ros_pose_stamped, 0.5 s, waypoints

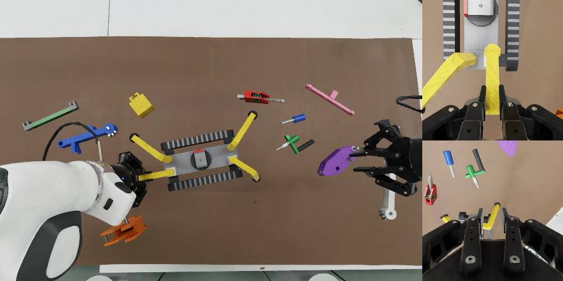R 469 -334 261, -3 33 -94, -97 -23 -5, 31. L 432 170 161, 3 -28 -96, -98 -20 3, 17. Camera 462 0 748, 11 0 -99, 0 -100 0
right_pose: {position: {x: 0.4686, y: -0.3336, z: 0.2615}, orientation: {x: -0.776, y: 0.608, z: 0.112, w: 0.122}}
right_gripper: {position: 0.0307}
left_pose: {position: {x: 0.4324, y: 0.1703, z: 0.1606}, orientation: {x: 0.767, y: -0.626, z: 0.099, w: 0.100}}
left_gripper: {position: 0.0168}

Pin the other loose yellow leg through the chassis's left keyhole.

right_pose: {position: {x: 0.4686, y: -0.3335, z: 0.2615}, orientation: {x: -0.776, y: 0.608, z: 0.112, w: 0.121}}
right_gripper: {position: 0.0306}
left_pose: {position: {x: 0.4307, y: 0.1761, z: 0.1556}, orientation: {x: 0.763, y: -0.633, z: 0.099, w: 0.086}}
left_gripper: {position: 0.0003}
